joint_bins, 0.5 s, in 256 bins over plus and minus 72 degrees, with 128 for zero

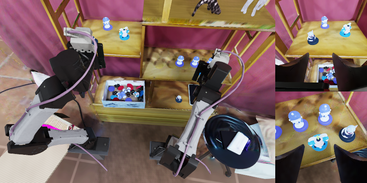R joints -26 57 68 -30 -9 -3, 301 -350 332, 90 -27 -33, -29 -96 -1, 71. L joints -54 57 93 -35 -57 4, 232 150 505, 100 5 2, 5 -100 -4, 58. Camera -196 -47 900, 54 3 -84, 8 -100 1

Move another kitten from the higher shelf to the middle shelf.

90 121 134 113 86 115 210 144 167 177 88 114 102 171
